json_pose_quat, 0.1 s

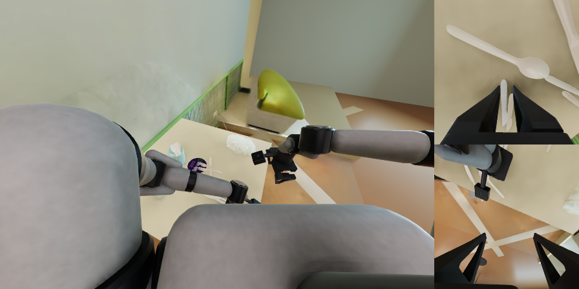R 343 -175 229, -2 1 -100, 100 1 -2, 90. L 289 -26 12, -2 2 -100, -91 41 2, 24. Base. Camera 62 61 682, 69 -1 -72, 0 -100 1
{"right": {"position": [0.343, -0.175, 0.229], "rotation": [0.010, -0.703, -0.711, 0.004], "gripper": 0.090}, "left": {"position": [0.289, -0.026, 0.012], "rotation": [0.003, 0.545, -0.838, -0.012], "gripper": 0.024}, "base": [0.000, 0.000, 0.000]}

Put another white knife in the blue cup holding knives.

{}
